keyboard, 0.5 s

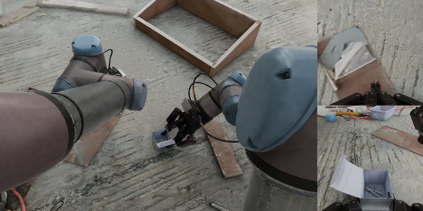R 27 741 442, -70 67 -23, -31 0 95, 47. L -184 723 528, 0 100 0, 59 -1 -81, 2. Camera 759, 0 78 62, 100 0 0

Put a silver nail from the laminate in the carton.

L> d8 r1 s3 e1 x2
